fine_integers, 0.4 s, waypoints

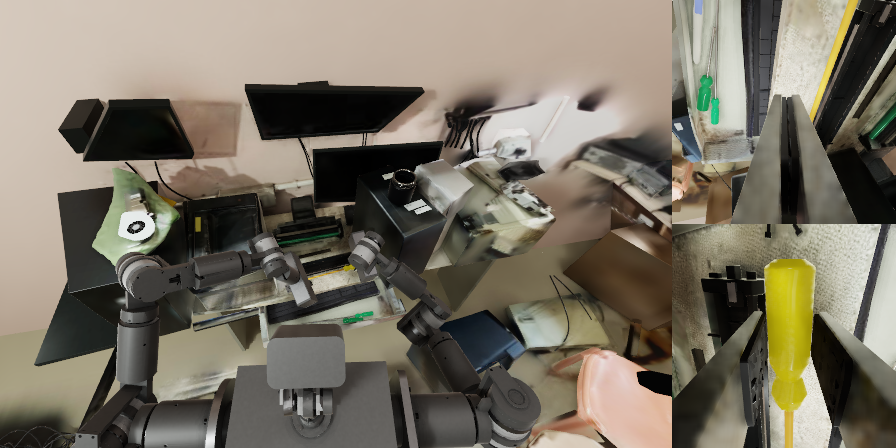R 524 -138 67, 31 9 -95, -91 -25 -32, 22. L 417 34 122, 35 -20 -92, 88 40 25, 0. Camera -85 -32 1056, 63 -3 -77, -3 -100 1
52385,-13783,6670,-22807,17401,-2843,2170,41692,3415,12222,15253,22662,395,0

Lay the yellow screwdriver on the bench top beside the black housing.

52187,-13662,4353,-22953,17338,-2778,0,41551,3575,11929,15246,22746,387,0
